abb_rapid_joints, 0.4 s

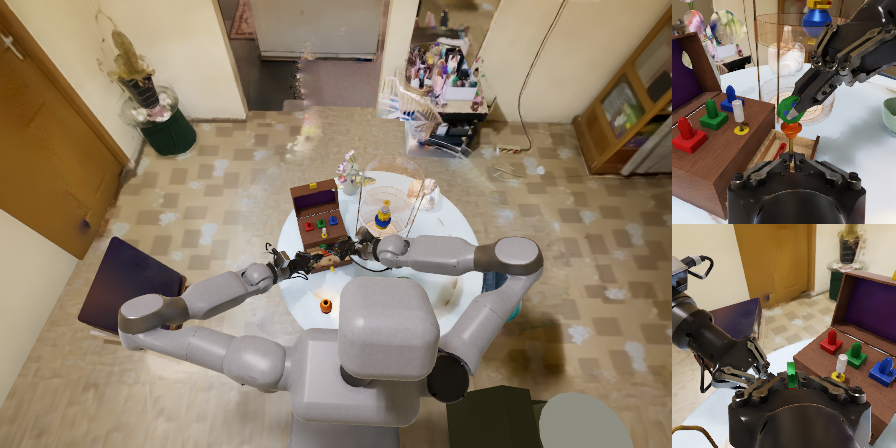R joints -136 -52 86 114 97 -9 3, 443 108 165, 27 76 -60, 92 -39 -9, 9. L joints -22 -14 89 -120 -70 0 3, 439 110 99, 52 -69 -51, -78 -62 4, 4. Camera -93 43 1331, 48 2 -88, 5 -100 0
T_ROB_R: MoveAbsJ [-136.4,-51.8,85.8,113.8,97.0,-9.0,3.0], vmax, fine, tool0;
T_ROB_R: g_MoveTo 9.0;
T_ROB_L: MoveAbsJ [-22.5,-14.2,88.8,-119.6,-69.9,0.4,3.1], vmax, fine, tool0;
T_ROB_L: g_MoveTo 4.4;

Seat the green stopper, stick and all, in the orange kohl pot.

T_ROB_R: MoveAbsJ [-137.4,-52.2,85.3,113.5,96.1,-8.2,3.4], vmax, fine, tool0;
T_ROB_R: g_MoveTo 0.0;
T_ROB_L: MoveAbsJ [-22.4,-14.2,88.8,-119.6,-69.9,0.3,3.0], vmax, fine, tool0;
T_ROB_L: g_MoveTo 0.0;
